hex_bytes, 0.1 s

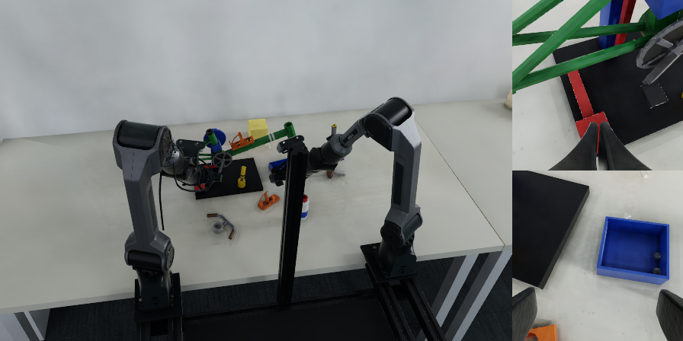R 103 937 1056, -37 74 57, 86 4 51, 88. L -154 918 1014, 12 75 65, 98 0 -18, 0. Camera 1000, 1 66 75, 100 -2 0

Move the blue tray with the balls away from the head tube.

80182A8197D781B8150DA800800800800800800FFF
